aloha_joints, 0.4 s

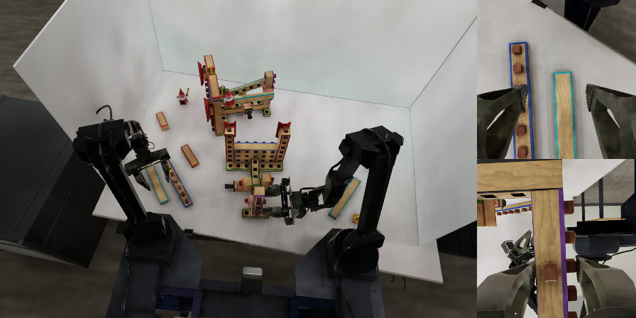R joints 19 24 68 108 75 -2, 144 -21 129, -7 96 -26, -100 -6 4, 43. L joints 19 14 37 -8 70 -6, 202 333 97, -45 -29 -85, -50 87 -3, 61. Camera -197 31 996, 50 3 -87, 7 -100 1
[0.336, 0.237, 0.654, -0.143, 1.230, -0.097, 0.90, 0.338, 0.417, 1.186, 1.880, 1.317, -0.028, 0.63]

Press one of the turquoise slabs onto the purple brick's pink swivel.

[0.361, 0.295, 0.653, -0.121, 1.147, -0.129, 0.90, 0.336, 0.421, 1.200, 1.887, 1.312, -0.023, 0.00]
